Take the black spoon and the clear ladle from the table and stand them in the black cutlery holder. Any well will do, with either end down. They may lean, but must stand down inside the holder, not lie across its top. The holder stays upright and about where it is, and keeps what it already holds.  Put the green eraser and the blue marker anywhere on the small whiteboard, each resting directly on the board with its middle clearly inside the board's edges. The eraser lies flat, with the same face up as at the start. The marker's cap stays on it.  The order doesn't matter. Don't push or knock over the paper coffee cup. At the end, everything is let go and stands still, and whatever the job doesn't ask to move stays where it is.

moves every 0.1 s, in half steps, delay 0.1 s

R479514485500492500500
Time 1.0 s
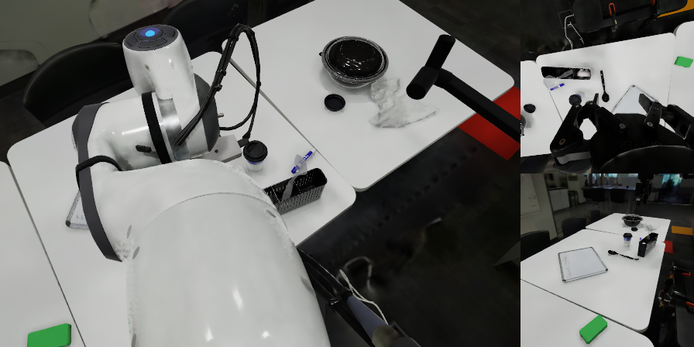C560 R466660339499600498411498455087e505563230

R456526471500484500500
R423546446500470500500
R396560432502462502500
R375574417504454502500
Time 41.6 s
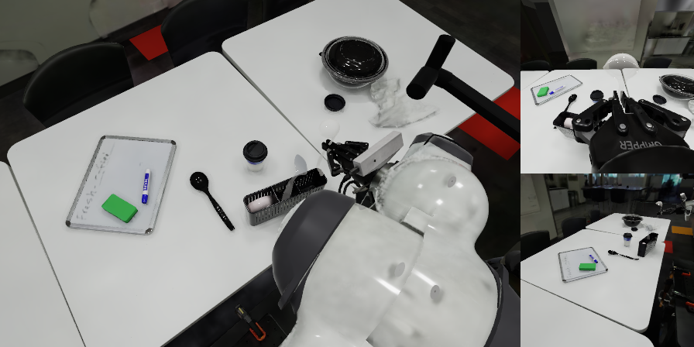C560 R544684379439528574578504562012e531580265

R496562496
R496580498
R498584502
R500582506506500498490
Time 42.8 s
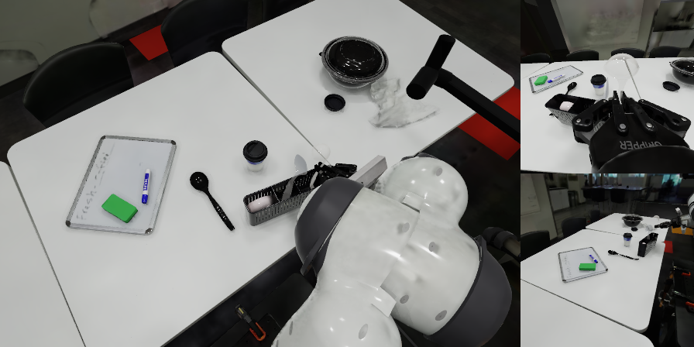C560 R542709377437530572576507564012e538592276

R507530512510504497490
R505528512510504499490
R505520512510506499490
R505510510508506500490
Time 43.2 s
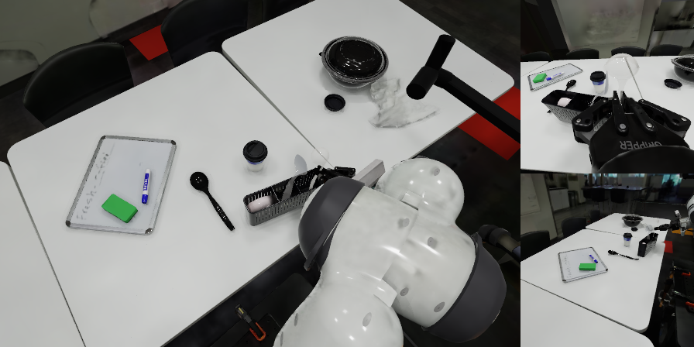C560 R542714377437530572576507564012e539595278

R505502510508506498490
R505498510508504498490
R505496510510504497490
R504496508508504498490
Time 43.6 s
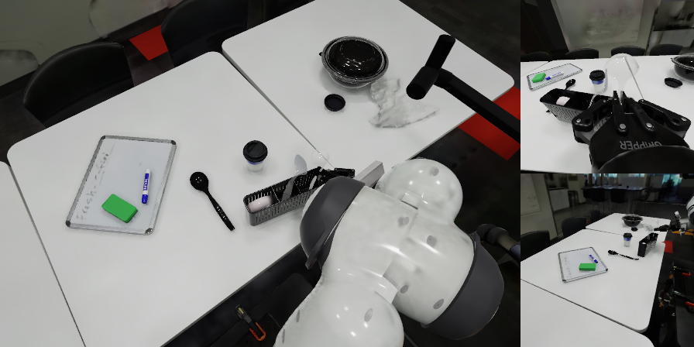C560 R542715377437530572576506564012e540596279

R502498506508504498490
hold
hold
hold
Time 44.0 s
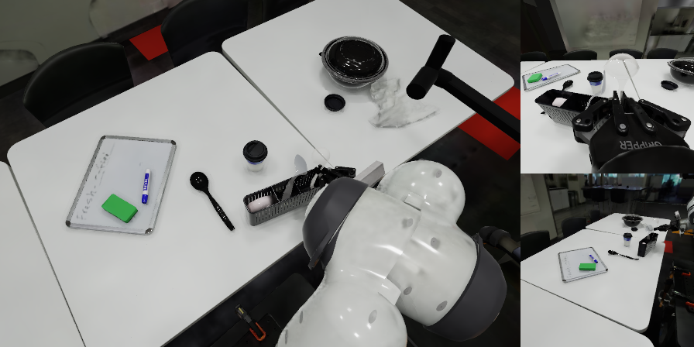C560 R543714378439528574578503563012e540597278

hold
hold
hold
R498500498498500500540
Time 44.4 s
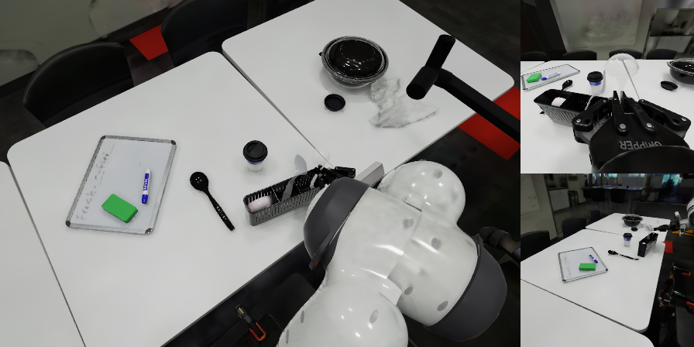C560 R543715378439527574578503563012e541597278

R498500498498500500540
R500500498498500500540
R500500498498500500531
R500500498498500500522
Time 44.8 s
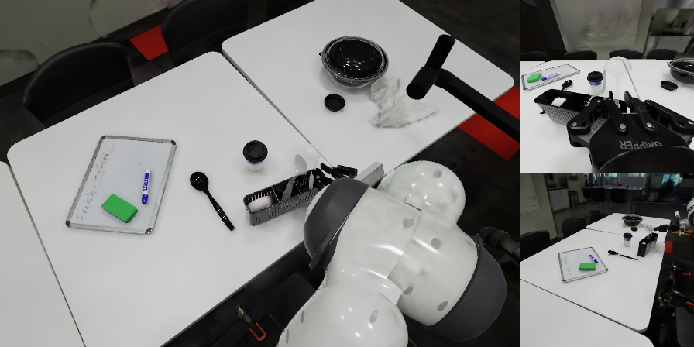C560 R543715378439527574578503563035e541597278

R500500498498500500512
hold
hold
hold
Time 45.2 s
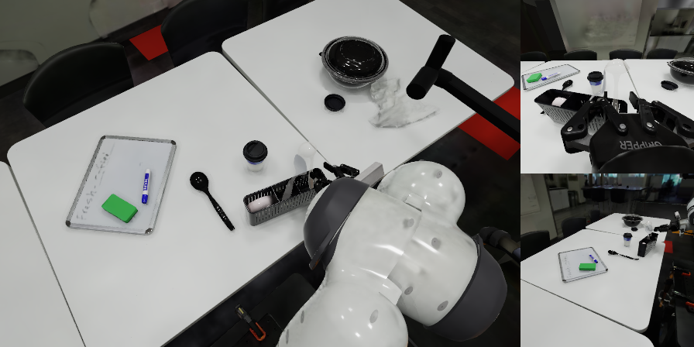C560 R543715378439527574578503563052e541597278

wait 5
R517498481
R532498460
R554498433
R569496410
R534488404484498493500
R493482408469498484500
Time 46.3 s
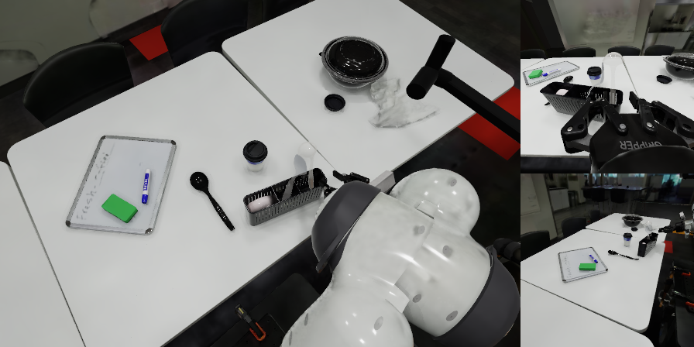C560 R551716370440531574579504562052e542595275

R418482441444500473495
R362480472424500462495
R319464491423496450493
R302448498432490440500
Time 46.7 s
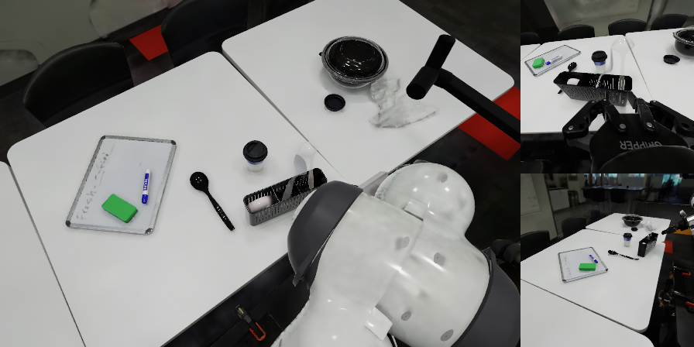C560 R544718361447557563580511558047e532584270

R306446504446484433500
R326456502458482434500
R384474501475486453500
R389502517482488461500
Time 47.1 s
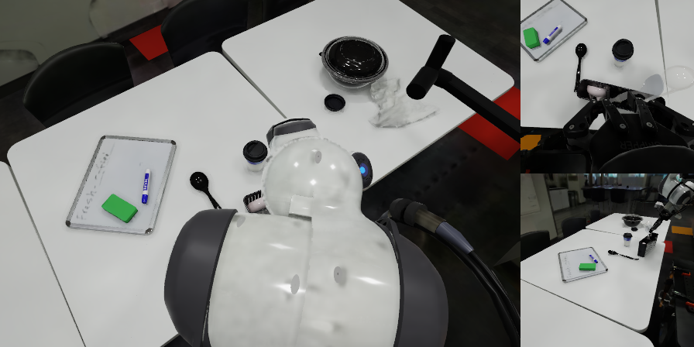C560 R514710364468587538578502563044e509573264

R390524531482490463500
R370550546480496465500
R347570561482500467500
R337596554468510470500
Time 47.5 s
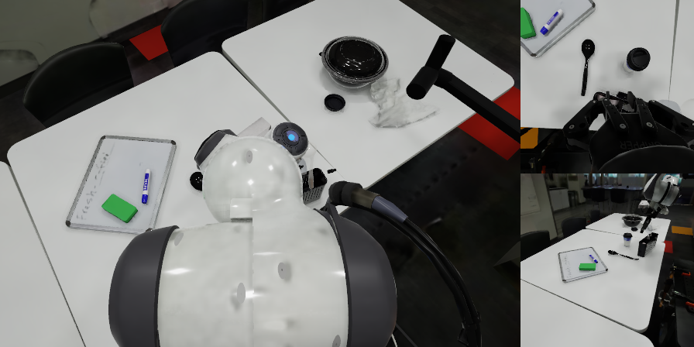C560 R495709367483594529575494566044e499574264

R342614541456516471500
R367616524444520469495
R393606516438518468495
R427586522450512469500
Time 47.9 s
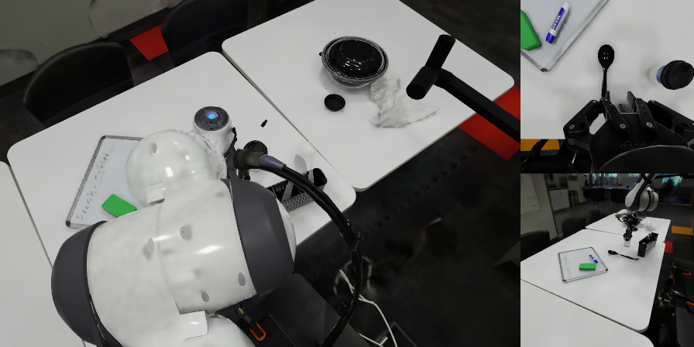C560 R468721368494599510579499561041e482582273

R450568529462506470500e405612562
R480550527477502477500e432586544
R497536522485500483500
R505524514489498491500
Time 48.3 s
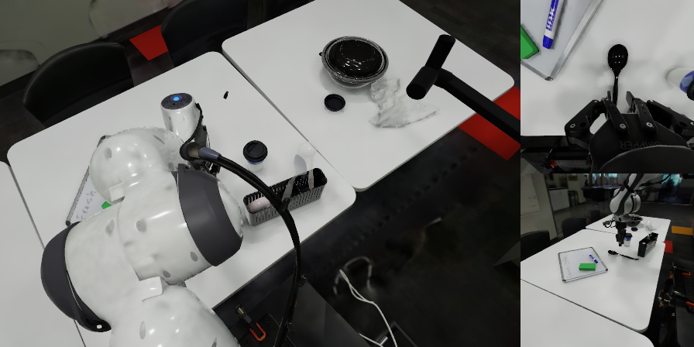C560 R458729370505600493582500557039e470593280

R508516508492498492500
R508512502492498494500
R506512500492498496500
R502512498494498496500
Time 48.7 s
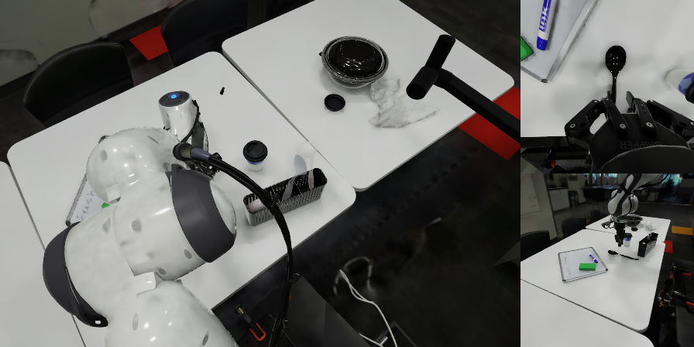C560 R459730372507599491582499557039e468596281

R500512500
R498508500
R498504500
hold
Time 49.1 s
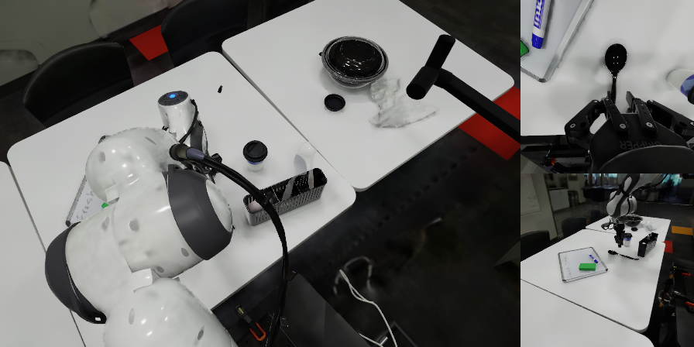C560 R459732372509599489582499557039e467598282

hold
R502496498
R500496496
R500496496
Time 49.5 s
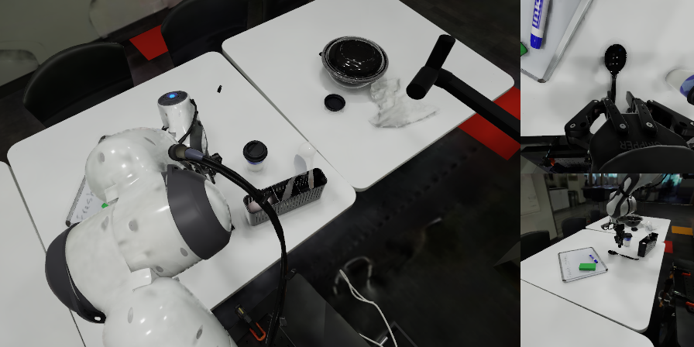C560 R459732372509599489582499558039e467598282

R498498496
R498498496
R500498496
R500498496
R500498496
R500498496
R500496496
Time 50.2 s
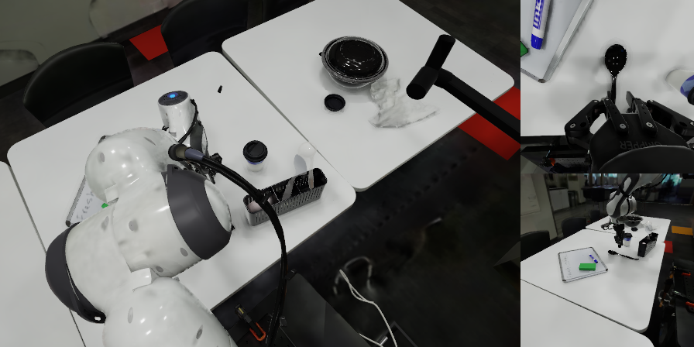C560 R459732372509599489582499558039e467598282

R500498496
R500498496
R500498496
hold
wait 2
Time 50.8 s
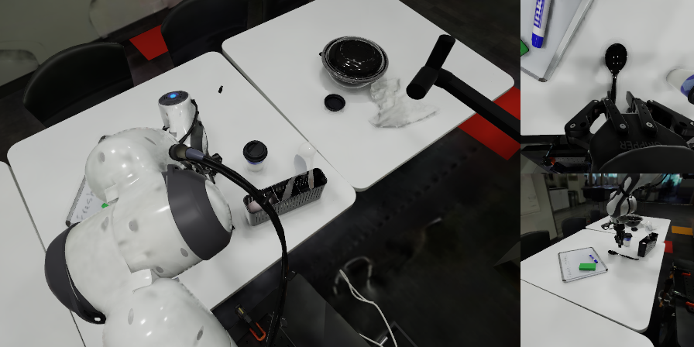C560 R459731372508599489582499558039e467598282

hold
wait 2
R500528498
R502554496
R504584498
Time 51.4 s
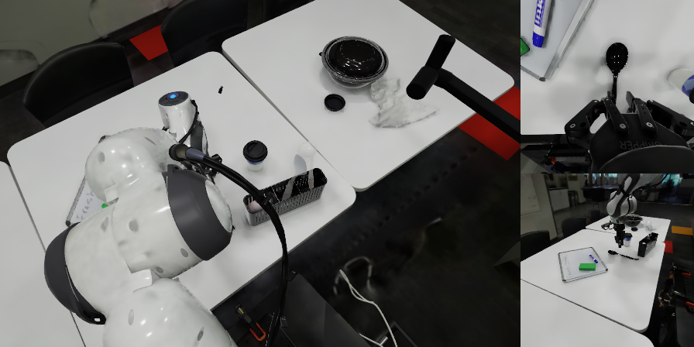C560 R459732371508599488582500558039e467598282

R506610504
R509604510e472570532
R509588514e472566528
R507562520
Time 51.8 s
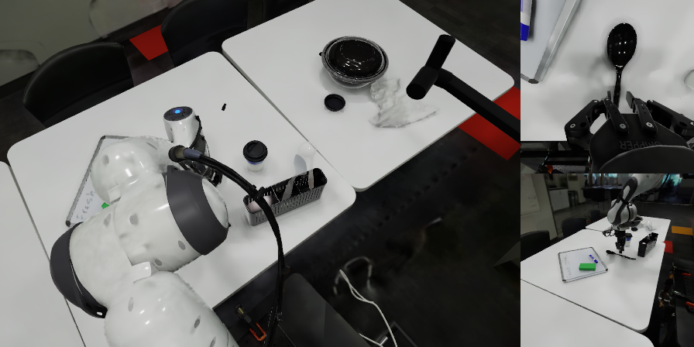C560 R459743367507599487582502557039e465603284

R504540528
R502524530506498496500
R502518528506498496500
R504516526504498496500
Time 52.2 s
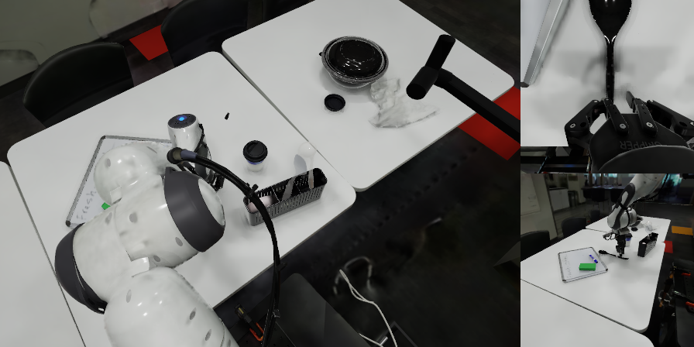C560 R459748367507599487582502557039e464606286

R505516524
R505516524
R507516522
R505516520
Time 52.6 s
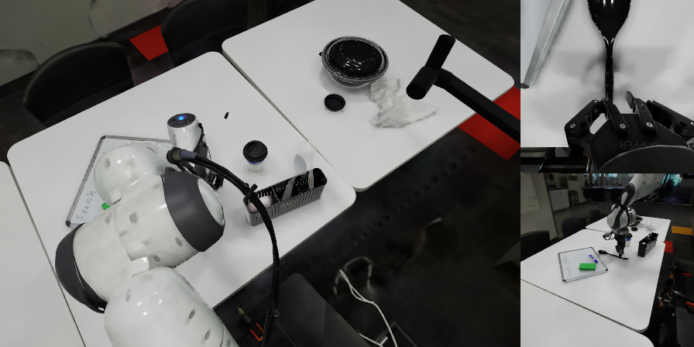C560 R459748368507599487582501557039e464607286

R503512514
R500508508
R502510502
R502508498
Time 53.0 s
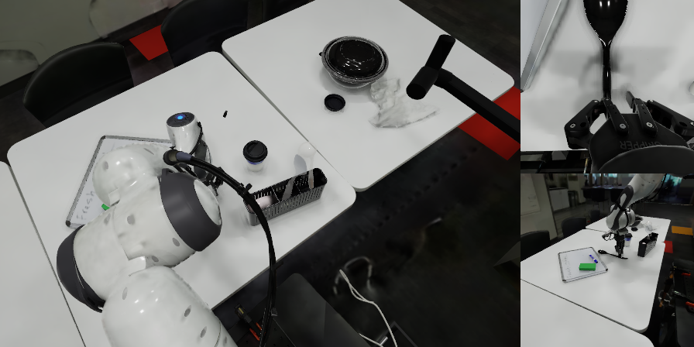C560 R460749371508599489581500558039e463609286

R504508498
R504508496
R502484498
R500460500
R473444518
R446432531498498500500
R421434545
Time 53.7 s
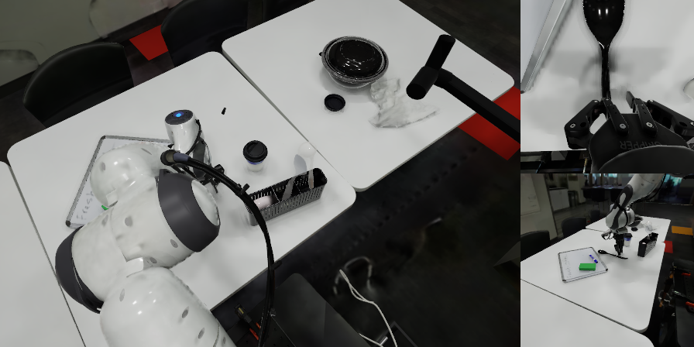C560 R458747373509599490581499559039e462609286

R411444553e476530499
R429460548498502498500e474538504
R446476541
R471488526
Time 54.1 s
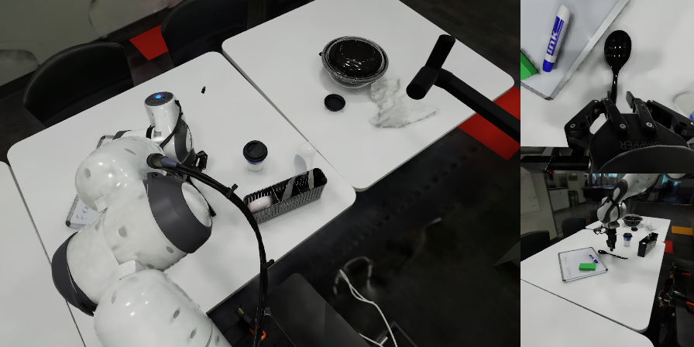C560 R446739380507599490579500561039e459611286

R489492513498506496500
R502490506498506496500
R506484500498508498500
R504482498496508498500
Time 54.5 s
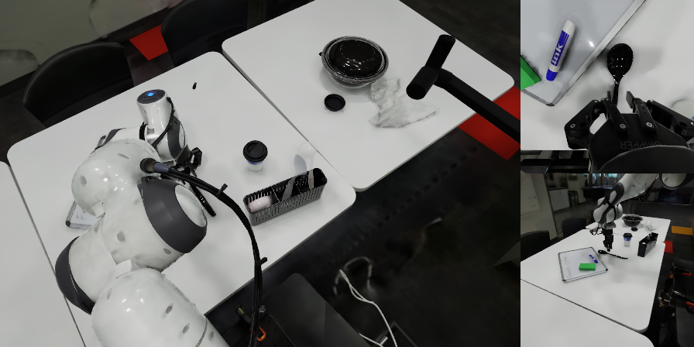C560 R443741383509599491578499562039e457616287

R504480496496508500500
R502482496498506500500
R502486496
R502490494
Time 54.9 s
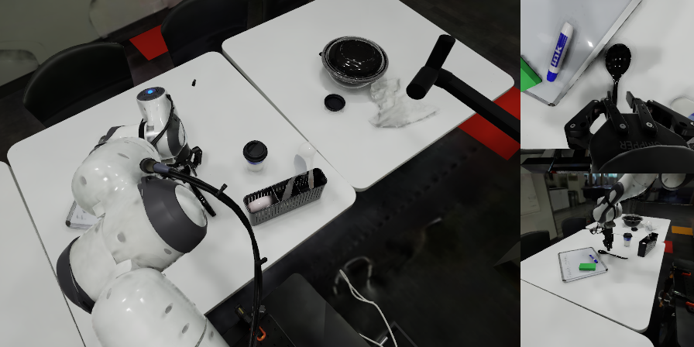C560 R443739383509599490580499560039e457616287

R502490494
R502492494
R504494494
R504498494
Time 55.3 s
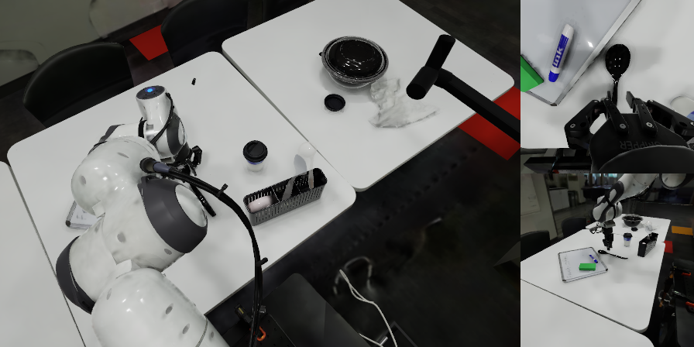C560 R443738383509599490580499560039e458615287

R504500494
R502502494
hold
hold
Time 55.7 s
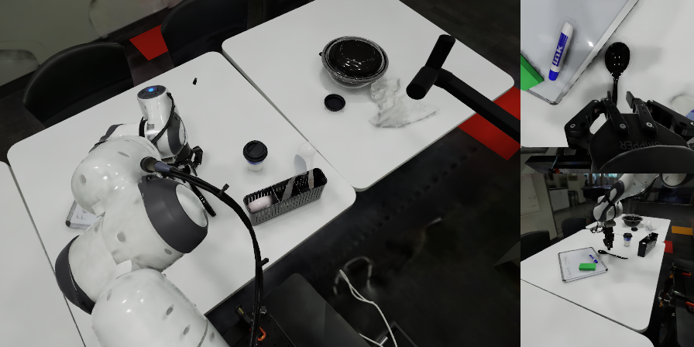C560 R443738382509599489581500559039e458615287

hold
hold
R500500504
R500500506
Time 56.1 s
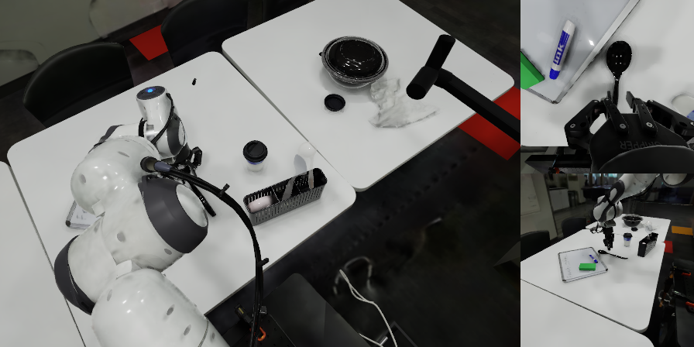C560 R443738382509599489580500560039e458614286

R500502506
R500502504
R500502504
hold
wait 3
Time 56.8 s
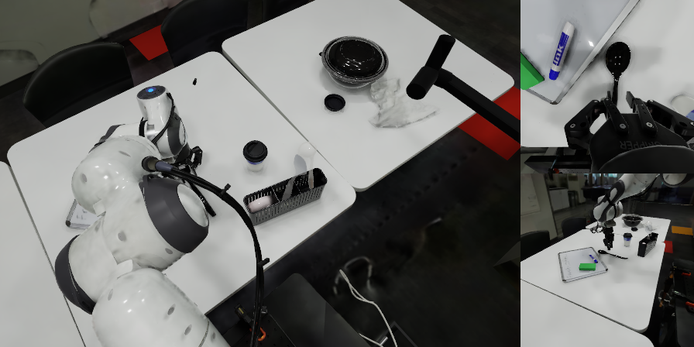C560 R443738382508599489580500560039e458614287

hold
R502518498
R502536496
R504556496
R504570498
R504566502e483552509
R502556506e480550507
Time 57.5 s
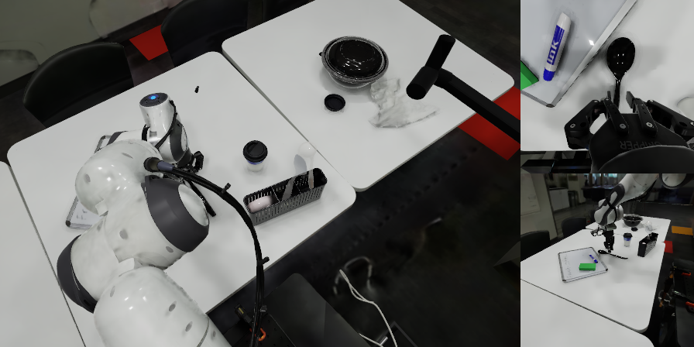C560 R444744381509599489580500560039e458616287

R499538510
R495524514
R493514516
R493510516
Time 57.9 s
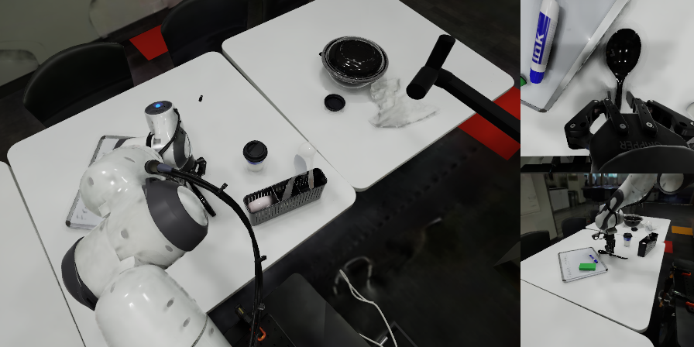C560 R445749379508599488581500559039e457619288

R493508516
R495510514
R495510512
R496508506
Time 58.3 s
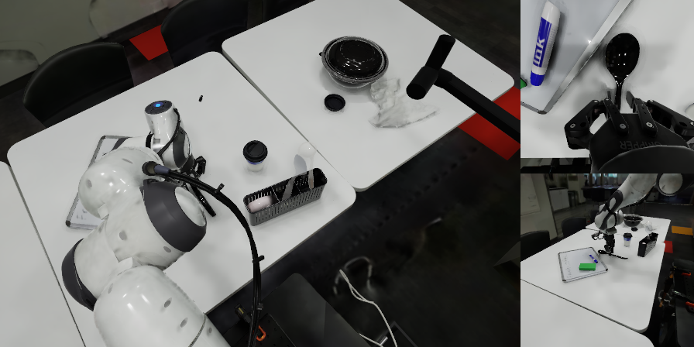C560 R444749381508599489580500559039e456621288

R498504502
hold
R502496498
R502494496
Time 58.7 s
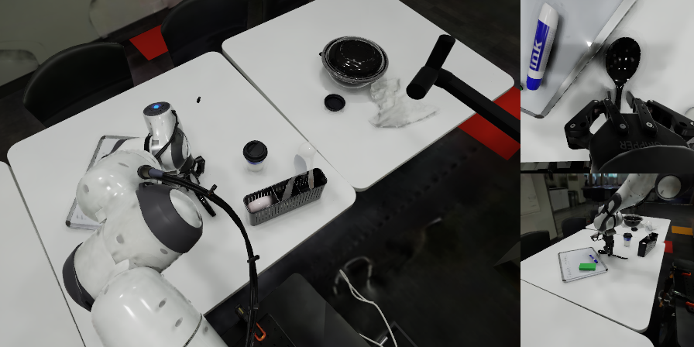C560 R443751382509599491580499560039e455623288

R502496494
R502496494
R500498494
R500496496
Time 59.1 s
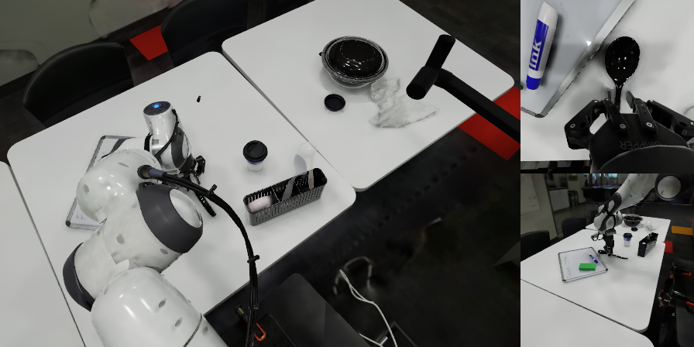C560 R444751382509599490580499560039e455623288

R500496498
R500496498
R500496498
R500496498
R500496498
R500496498
hold
Re494502496
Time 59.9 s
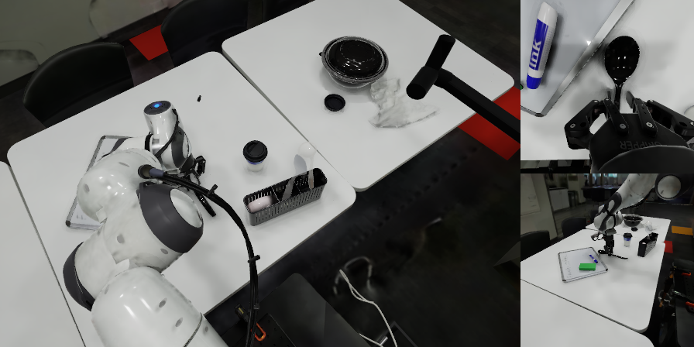C560 R444750382509599490580499560039e455623288

R498500496e494502496
hold
hold
hold
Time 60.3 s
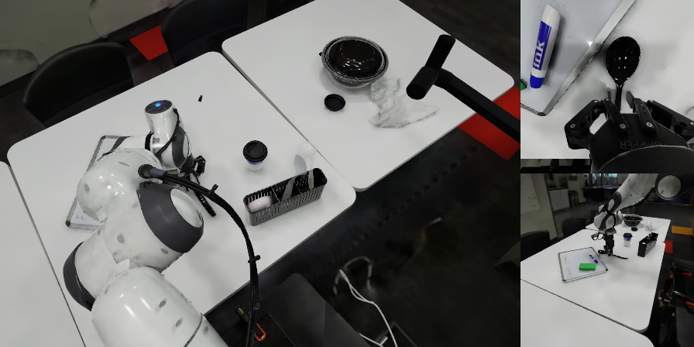C560 R443750382508599489580501560039e455622288

R502502498500500498461
R502502498500500498461
R502504500500500498464
R502504500500500498474
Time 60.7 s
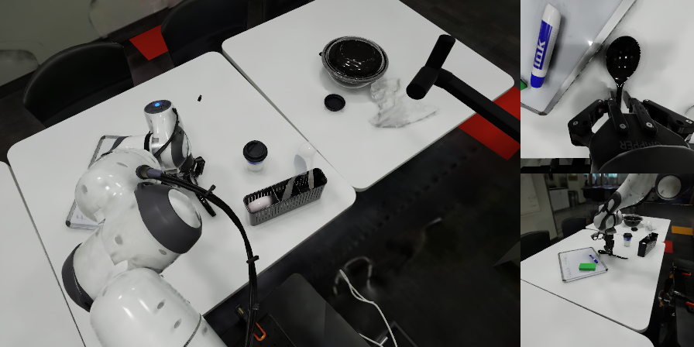C560 R443750381508599489580500560021e455622288

R502504502500500498483
R502504502500500500487
R502504502500500500487
R502504504500500500487
R500504502
R500504502
R500504502
R500504502
R500480502
R500456502
R502406502
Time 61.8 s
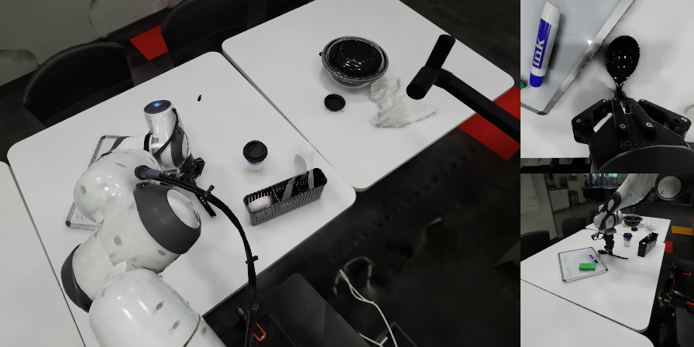C560 R444749381509599489580500560013e455622287

R502360498502498504490
R515320491507496512490
R533300478511494519490
R568308458518492531490
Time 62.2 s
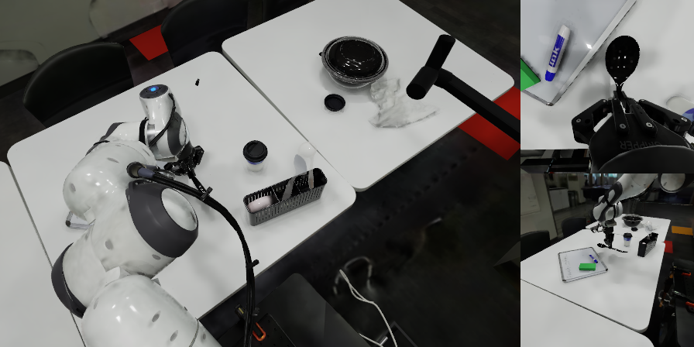C560 R445738385508599491580499560013e455616285

R591322445525490543490
R612344433535486552490
R624360423542484560490
R631370418548482563490
